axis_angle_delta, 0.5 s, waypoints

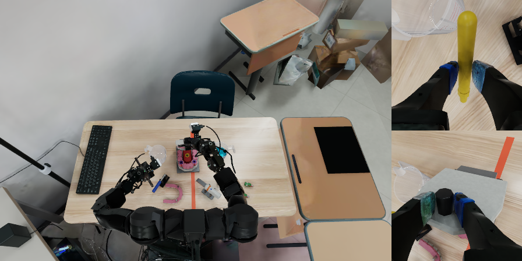R 437 29 199, 53 46 -71, 32 -88 -34, 20. L 327 222 86, 48 -19 -86, -79 -53 -32, 16. Camera -113 7 1295, 49 -2 -87, -2 -100 1

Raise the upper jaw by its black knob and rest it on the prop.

right position: 2.7 0.3 0.5; rotation: -0.11 0.99 0.03 12.4; gripper: 0.0
left position: 0.4 -2.6 3.0; rotation: -0.72 -0.58 0.39 22.5; gripper: 0.0
